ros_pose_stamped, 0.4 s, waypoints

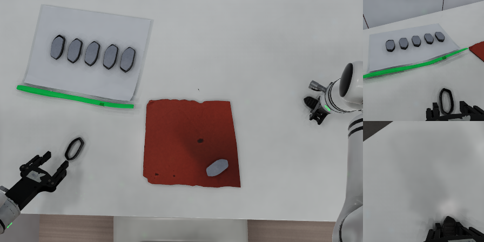R 393 -383 13, 5 -2 -100, -87 48 -5, 27. L 250 222 57, 62 -28 -73, -41 -91 0, 42. Camera 282 -191 843, 9 14 -99, 3 -99 -14
right_pose: {position: {x: 0.3926, y: -0.3827, z: 0.0131}, orientation: {x: -0.508, y: 0.861, z: -0.019, w: 0.017}}
right_gripper: {position: 0.0271}
left_pose: {position: {x: 0.2496, y: 0.2217, z: 0.0570}, orientation: {x: 0.909, y: -0.197, z: 0.359, w: 0.078}}
left_gripper: {position: 0.0424}

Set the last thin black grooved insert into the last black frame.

right_pose: {position: {x: 0.3899, y: -0.3843, z: 0.0130}, orientation: {x: -0.510, y: 0.860, z: -0.017, w: 0.015}}
right_gripper: {position: 0.0285}
left_pose: {position: {x: 0.2375, y: 0.2209, z: 0.0510}, orientation: {x: 0.910, y: -0.199, z: 0.356, w: 0.078}}
left_gripper: {position: 0.0431}
